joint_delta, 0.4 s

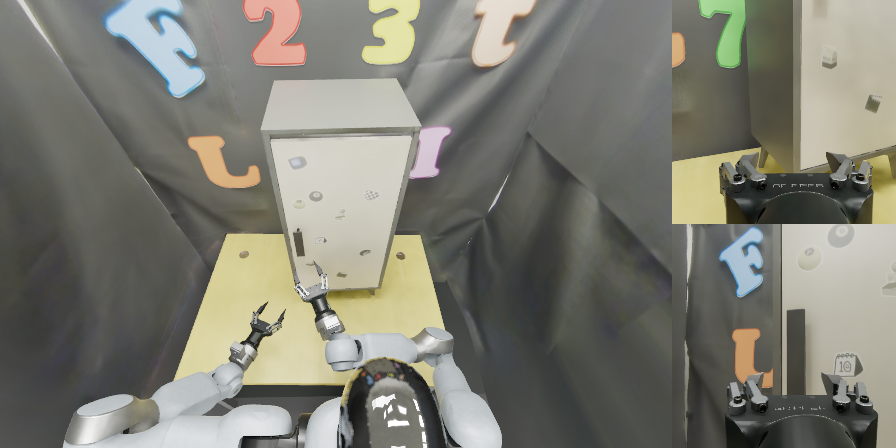R joints -18 81 -48 120 44 -20 71, 469 171 494, 90 39 18, 40 -92 0, 68. L joints 55 6 41 -117 -64 -45 -14, 447 306 239, 91 -39 -12, -39 -92 0, 81. Camera -40 72 1266, 67 -1 -74, -1 -100 0

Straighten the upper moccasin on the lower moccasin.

R494496498509497498504501 L500500500500500500500501
